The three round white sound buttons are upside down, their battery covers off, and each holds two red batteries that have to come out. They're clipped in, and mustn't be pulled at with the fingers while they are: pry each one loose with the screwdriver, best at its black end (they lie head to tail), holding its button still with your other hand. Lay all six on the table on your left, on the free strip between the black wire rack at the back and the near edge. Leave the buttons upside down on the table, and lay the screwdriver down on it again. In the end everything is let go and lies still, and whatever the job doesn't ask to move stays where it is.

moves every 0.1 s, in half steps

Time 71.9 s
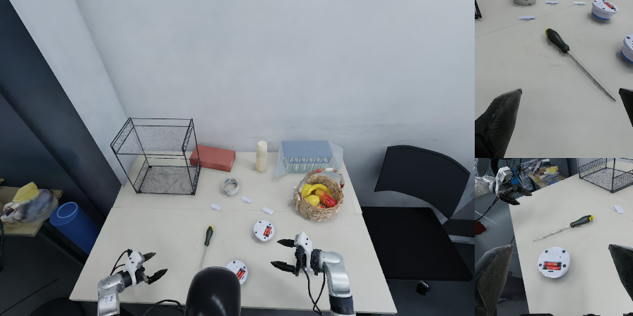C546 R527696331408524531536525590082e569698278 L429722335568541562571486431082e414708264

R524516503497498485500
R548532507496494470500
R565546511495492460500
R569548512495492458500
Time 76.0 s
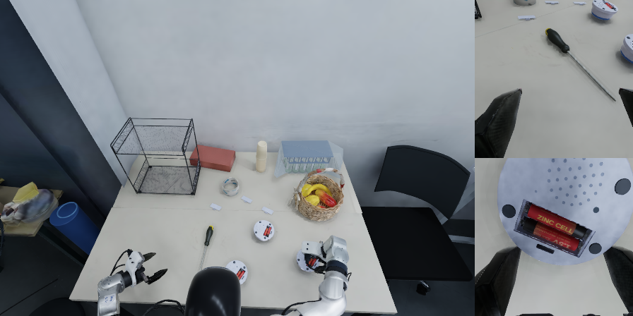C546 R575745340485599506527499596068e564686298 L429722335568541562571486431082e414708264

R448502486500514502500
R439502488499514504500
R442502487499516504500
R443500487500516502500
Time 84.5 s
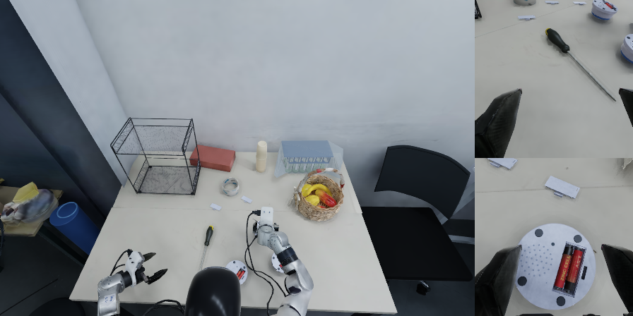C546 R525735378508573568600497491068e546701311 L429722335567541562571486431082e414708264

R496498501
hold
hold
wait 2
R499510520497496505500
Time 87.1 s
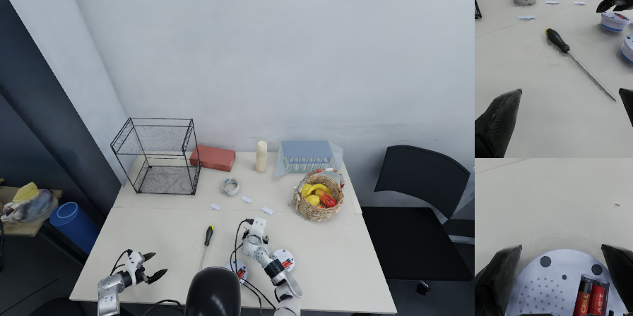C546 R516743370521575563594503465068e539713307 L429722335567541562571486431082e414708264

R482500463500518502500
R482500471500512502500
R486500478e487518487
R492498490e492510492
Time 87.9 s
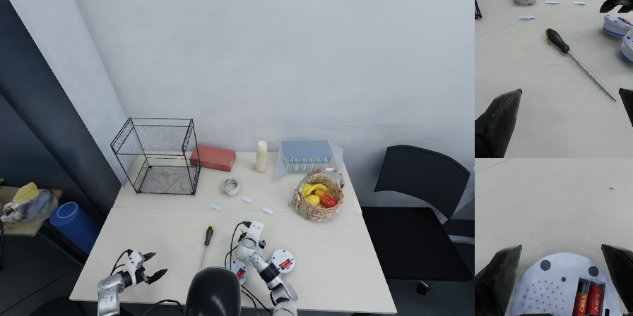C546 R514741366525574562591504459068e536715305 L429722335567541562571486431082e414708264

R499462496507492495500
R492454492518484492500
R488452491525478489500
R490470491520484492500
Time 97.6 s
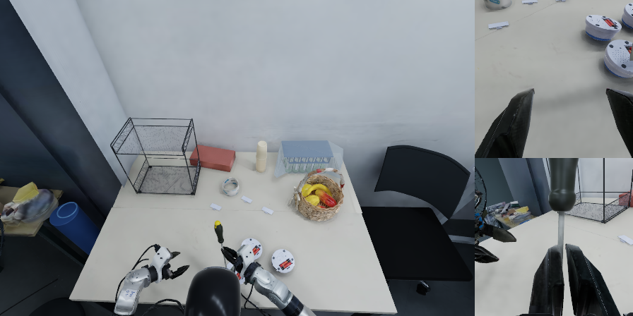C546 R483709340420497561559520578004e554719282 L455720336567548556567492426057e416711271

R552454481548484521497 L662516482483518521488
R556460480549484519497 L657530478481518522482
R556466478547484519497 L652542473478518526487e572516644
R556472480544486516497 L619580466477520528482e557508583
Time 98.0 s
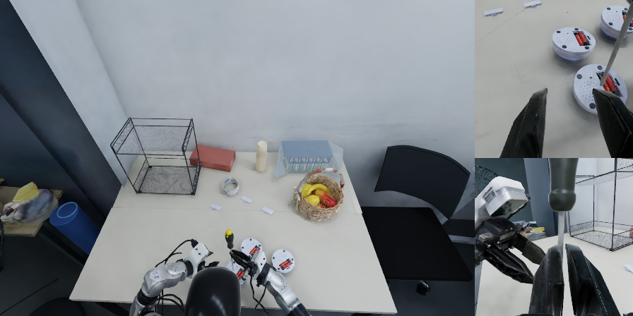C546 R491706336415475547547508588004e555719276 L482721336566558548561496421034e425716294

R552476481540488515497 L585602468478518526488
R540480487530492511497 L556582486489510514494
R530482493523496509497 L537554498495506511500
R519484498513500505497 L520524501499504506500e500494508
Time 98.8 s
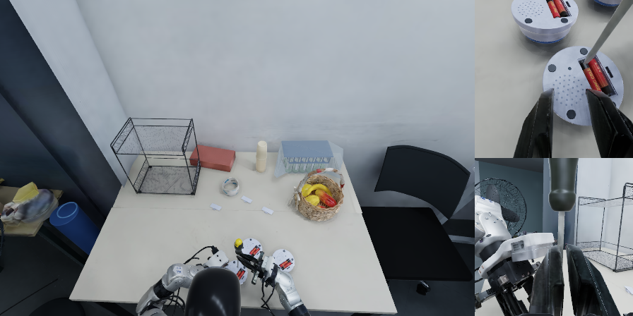C546 R496705333414464536540496592004e554720274 L492735333562568539556496417025e429717298

R509484504505504503497 L504498499
R508488502505504503497 L504498499
R504490501
R502494500
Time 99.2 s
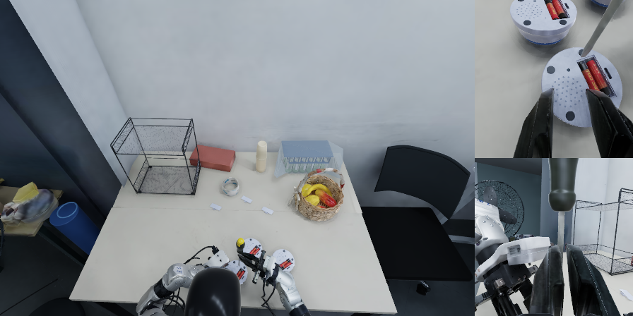C546 R497704333415462537542495591004e554720274 L492735333562568538556496417025e429717298

hold
hold
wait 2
R499504504497500497497 L503508503
R496510509495500495497 L505516503
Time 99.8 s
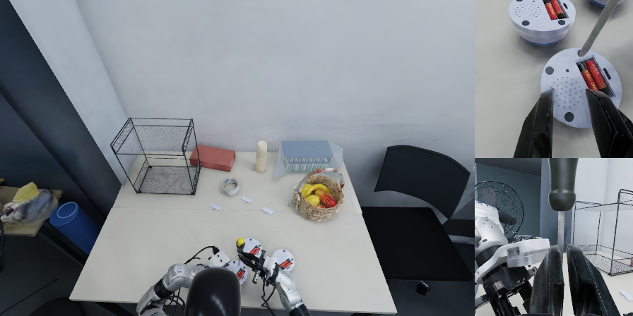C546 R497704333415462537542495591004e554720275 L492735333563568538555496417025e430717298

R493516513491500494497 L507524504
R493518513492500492497 L506526501
R496520509491500494497 L504520501e489494495
R496518509494498492497 L500516502e486492497
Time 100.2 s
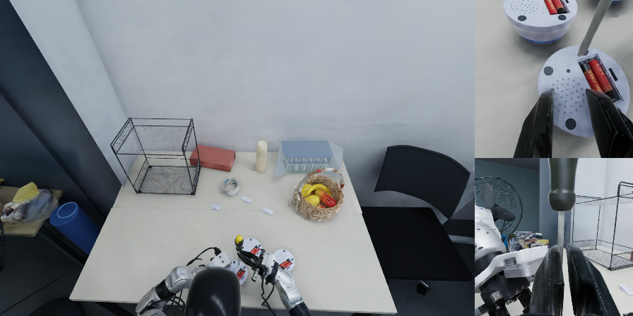C546 R497705335415465539542497591004e555720276 L493739333562568539556496417025e429717297

R495520511492500492497 L497516503
R494518509494500492497 L499510504
R496518509492500492497 L495514503
R495518511494500492497 L493516503
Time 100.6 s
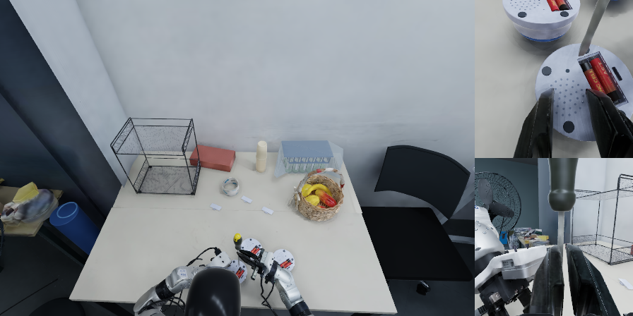C546 R496707337414469540542499591004e555719277 L494740334563567539555496417025e428716297

R496518509494500492497 L493514503
R497514505495500495497 L492514500
R497512503 L492512498
R498508502 L490510498
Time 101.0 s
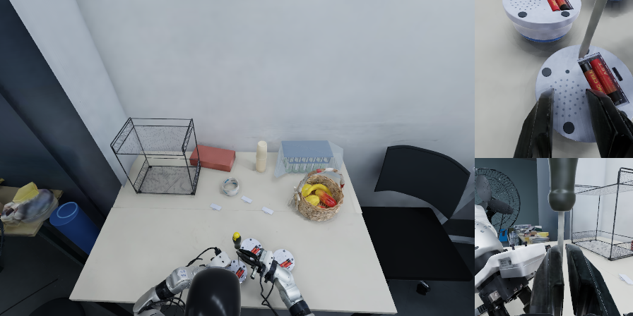C546 R496708337413471541542500591004e555719277 L494740334564567539555496417025e428716296

R498508502 L490510498
R498508502 L492510498
R498508500 L494508499
R500506500 L494508499
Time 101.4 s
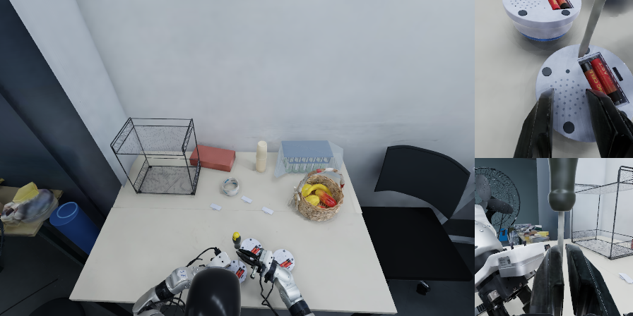C546 R496708338413472541542500591004e555719277 L494741334564567539555495417025e427716296

R500504500 L494506499
L494506499
L496504499
L496504499
L496504499
L496504499
L496504499
L496504499
L498502500
L498504500
L498504500
hold
L498504500
hold
R506506493502502502497
R513510487501504504497 L498504500
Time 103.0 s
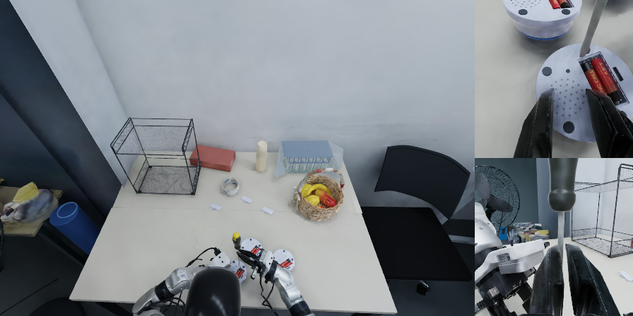C546 R496710337413472541543501590004e555719277 L493741334564567539555495417025e427716296

R511514486501504504497 L498504500
R506510493
R502510498 L498504500
R500512498 L498504500
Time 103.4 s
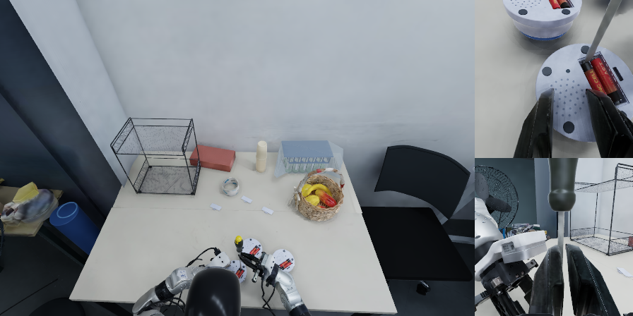C546 R498712336414471542544501590004e554720275 L493741334564567539555495417025e427716296

R502510500
R502508500 L498504502
R503506503 L498504500
R505506507
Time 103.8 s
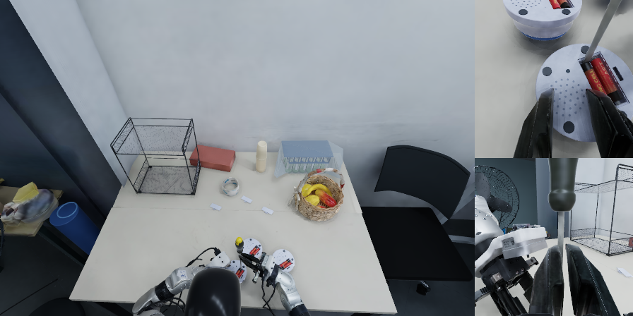C546 R498713336414471542544500590004e554721275 L493741334564567539555495417025e427716296

R505508507
R505508507
R503506503
R504508501
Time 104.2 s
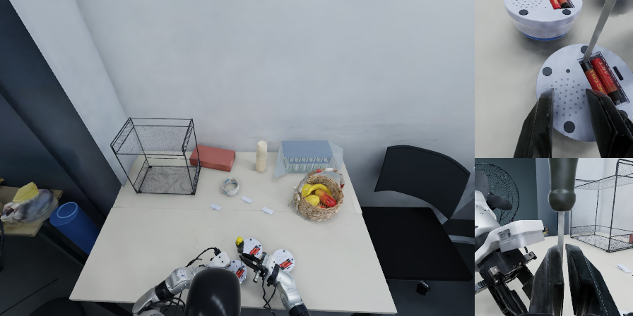C546 R498715337413472541543500590004e553721275 L493741334564566539555496417025e427716296

R504506501
R502508502499502504497
R502508502
R502506502495502503497
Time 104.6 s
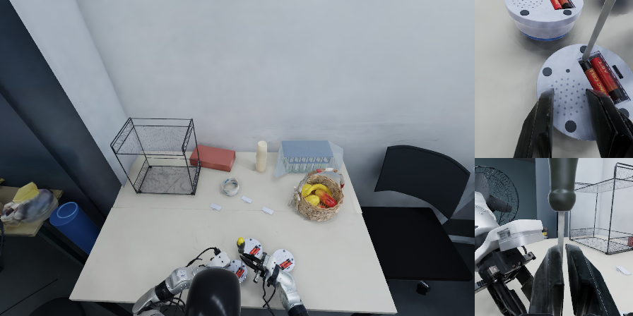C546 R499715337414469541544500590004e552721275 L493741334564566539556496417025e427716296

R501506504493502503497 L498504498
R503506505491502504497
R509508512481502510497
R514508520474502517497
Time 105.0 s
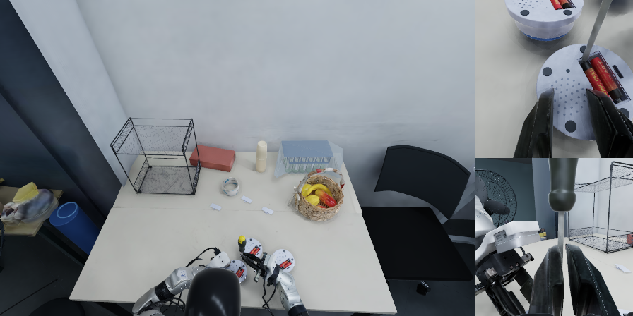C546 R500715338416469544545505589004e552721276 L493741334564566539556496417025e427716296

R519510525468502522497
R522512528464502523497
R522514530464502525497
R522516530462504524497
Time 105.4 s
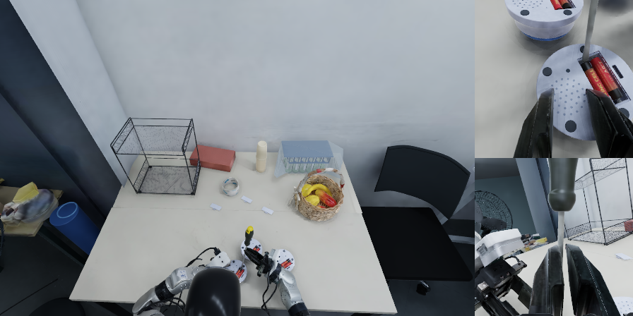C546 R503716343421467551544527586004e552721277 L493741334564566539556496417025e427716296

R520516527464504525497
R520516527464504525497
R512512517476502517497
R506506508488502509497
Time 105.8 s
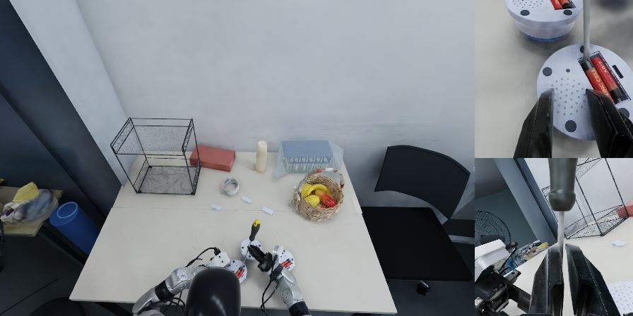C546 R506718346425468558542546579004e552721277 L493741334564566539556496417025e427716296

R502502500495500503497
hold
R494492490510498494497
R486484482524496485497
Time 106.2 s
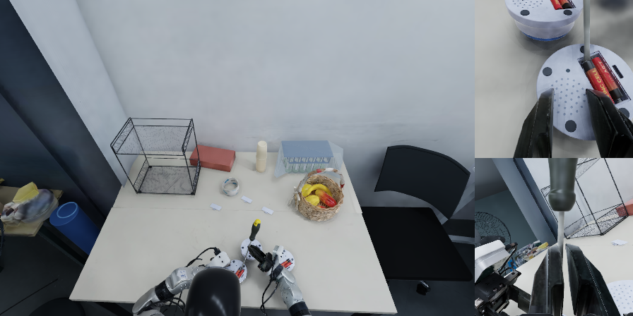C546 R506717346425468558542544579004e553721277 L493741334564566539556496417025e427716296

R477472474536496475497
R476466470541494472497
R475456468541494472497
R473452465539496474497
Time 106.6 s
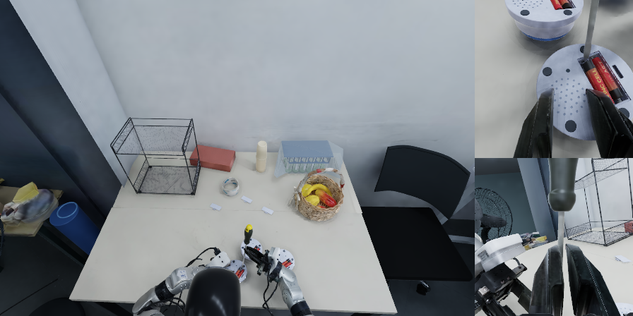C546 R502712342418469548544519588004e554720276 L493741334564566539556496417025e427716296

R473462457531498482497
R475474449521498488497
R484484463513500495497
R483486465512498494497
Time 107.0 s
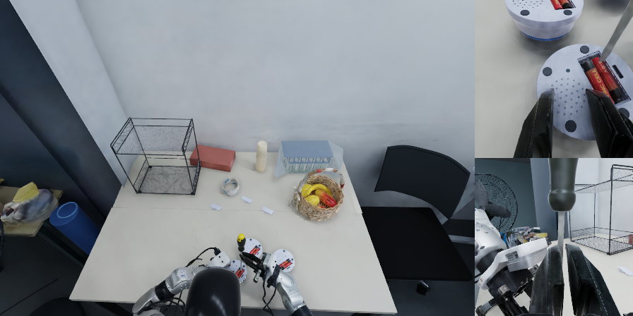C546 R499709335415470544545506589004e556719273 L493741334564566539556496417025e427716296

R483490467509498496497
R482492463509498496497e496504474
R487492475509498498497e494506482
R490494479
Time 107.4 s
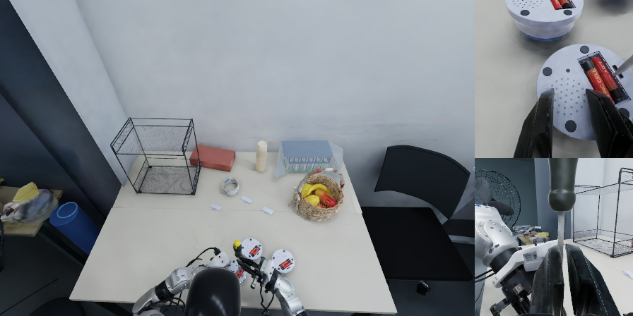C546 R496708330414471543544502590004e556719270 L493741334564566539556496417025e427716296

R492498482
R490498479
R490496481
R488496481
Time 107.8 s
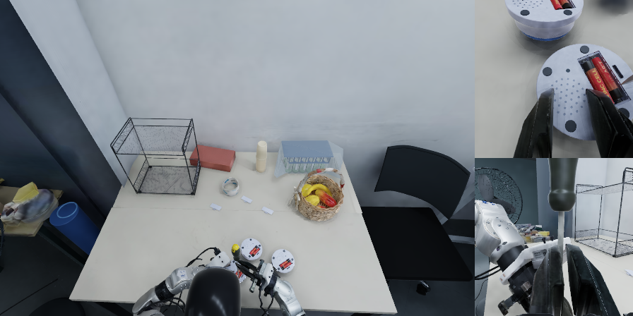C546 R495709328414471542544501590004e555719268 L493741334564566539556496417025e427716296

R488496481
R489496483
R492496488
R495496493
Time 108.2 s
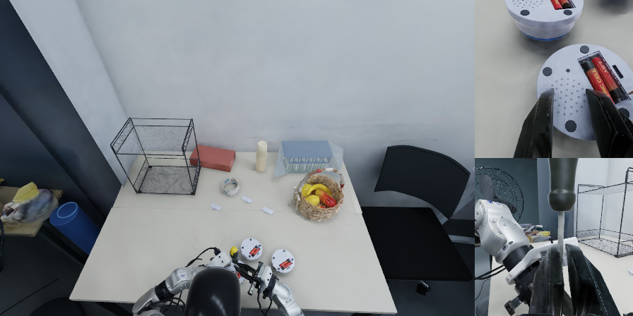C546 R494709326414471542544500590004e555719266 L493741334564566539556496417025e427716296

R497496493
R497496493
R497496495
hold
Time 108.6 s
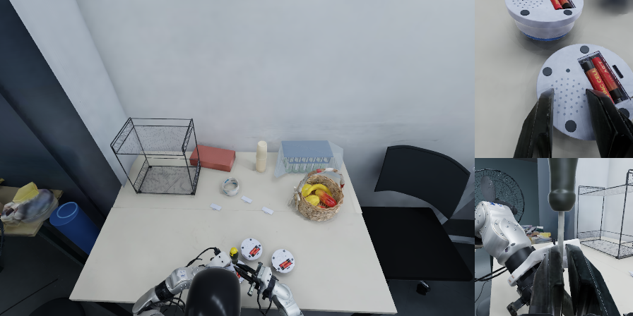C546 R494708325414470542544500590004e555719266 L493741334564566539556496417025e427716296

hold
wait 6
R506508510493498503497
R510514519488494508497
R510520519490494506497
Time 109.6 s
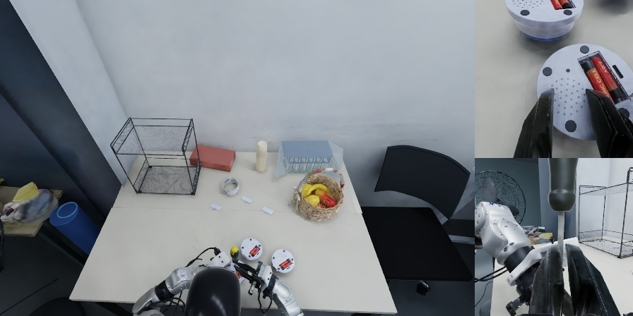C546 R494709327414470541542503591004e555720267 L493741334564566539556496417025e427716296

R507522514493498505497
R505518505
R506512501
R502510498
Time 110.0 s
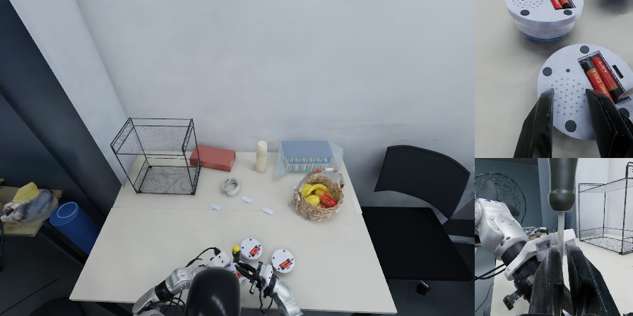C546 R495712327414469541541505591004e554721268 L493741334564566539556496417025e427716296

R500512498
R497510495
R497508493
R495510493
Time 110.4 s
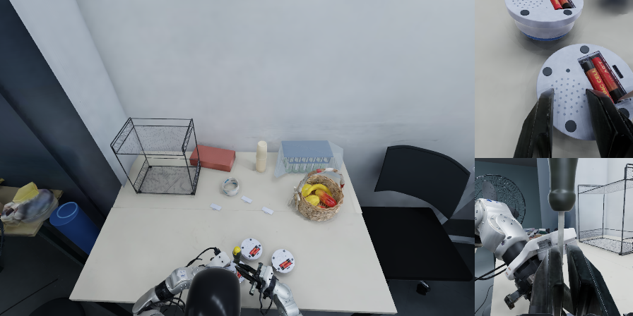C546 R495712327415468541542505591004e553721267 L493741334564566539556496417025e427716296

R494512492
R497514495
R499514496
R498516498
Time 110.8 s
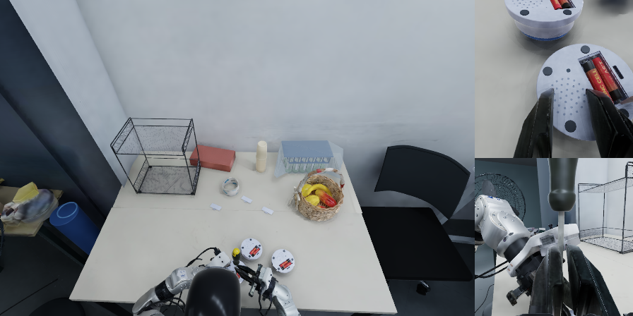C546 R494714326415468542542505590004e553721266 L493741334564566539556496417025e427716296

R498516498498498498497
R498512498
R498508498501498496497
R497508497503498495497
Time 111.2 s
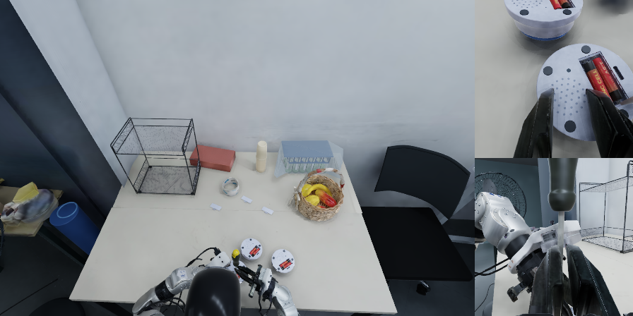C546 R494714325414468541542504591004e552721266 L493741334564566539556496417025e427716296

R497508495504498493497
R492508490511500488497
R488510483518500484497
R483510476525500479497
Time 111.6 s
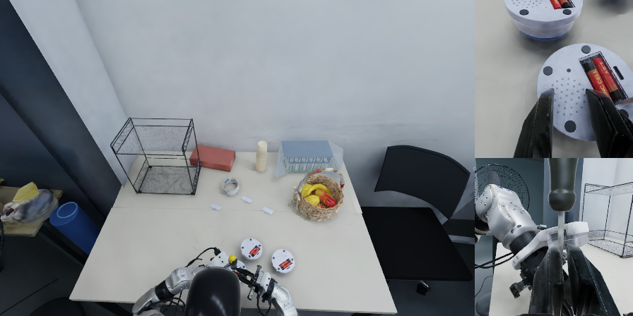C546 R493715323412470537541493591004e552722266 L493741334564567539556496417025e427716296

R482512473528500478497
R486512480518500484497
R489512485518500486497
R489512485516500485497
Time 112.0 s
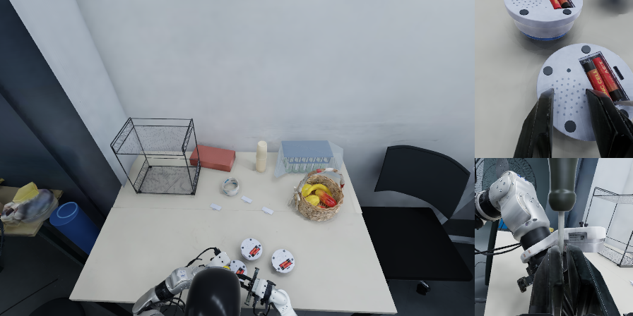C546 R490715319409473533539476589004e552722264 L493741334564567539556496417025e427716296

R489512485516502485497
R494510490511502488497
R494510490510502490497
R492510490513502489497
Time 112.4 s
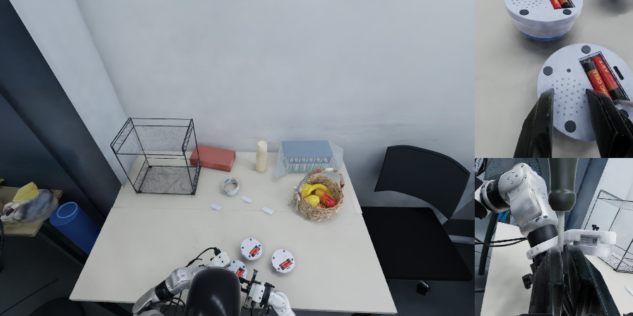C546 R489716317408476531538466586004e551722264 L493741334564567539556496417025e427716296

R492510488515502487497
R492508490513500489497
R497506495508500494497
hold
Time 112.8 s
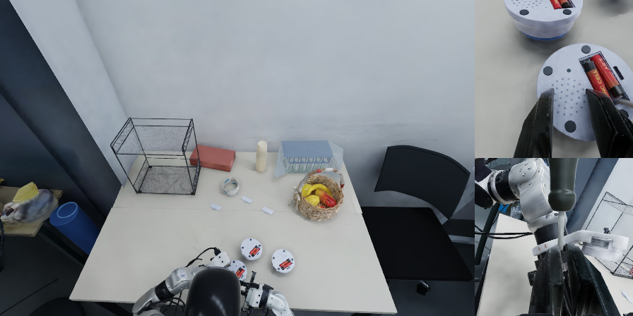C546 R487717315406480529535458583004e551722263 L493741334564567539556496417025e427716296

hold
hold
hold
hold
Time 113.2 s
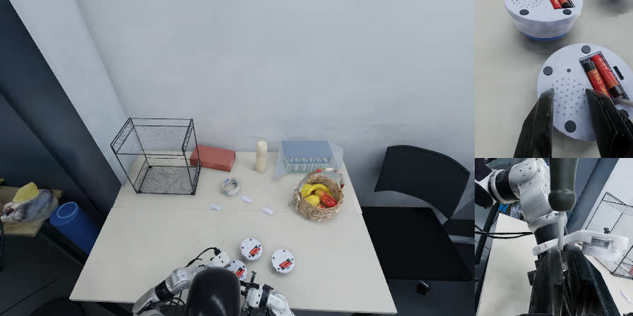C546 R487718315406480529535457583004e551722263 L493741334564567539556496417025e427716296

hold
hold
R505496507490502508497
R508490512480504516497
R514480522468504523497
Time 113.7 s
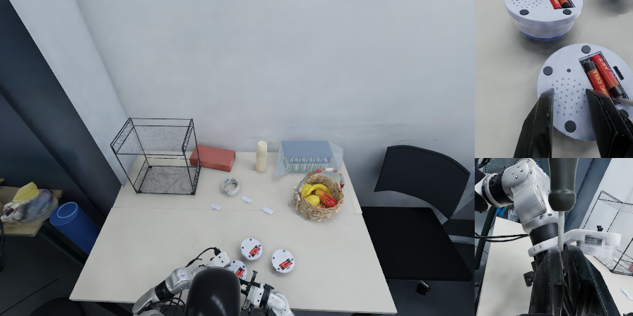C546 R488717317408477532539464585004e551722263 L493741334564567539556496417025e427716296

R515472526463502526497
R516460528461498526497
R518450531463498526497
R529436546479502522497 L500498498
